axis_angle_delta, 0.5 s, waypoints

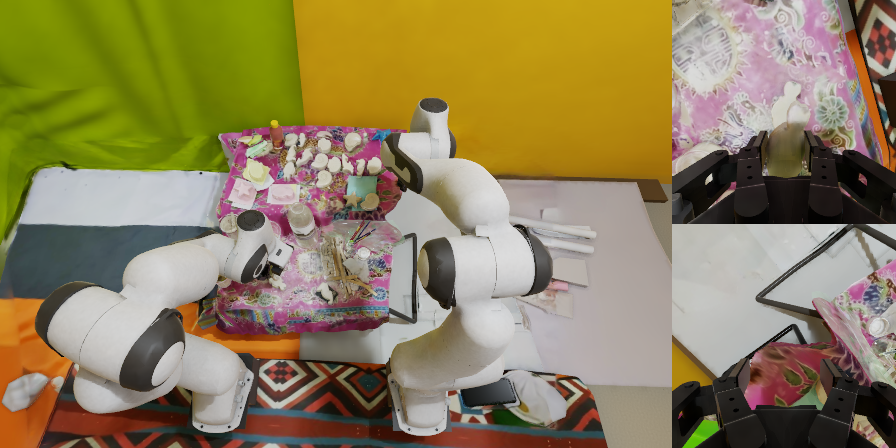R 567 -283 248, 0 -1 -100, -75 66 -1, 62. L 312 170 111, 0 1 -100, -92 39 0, 33. Camera -130 -44 1231, 48 0 -88, 1 -100 0

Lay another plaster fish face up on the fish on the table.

right position: 0.0 -0.1 0.0; rotation: -0.41 -0.87 -0.27 0.8; gripper: 6.2
left position: -0.8 -1.2 -5.8; rotation: -0.14 0.01 -0.99 4.0; gripper: 0.0
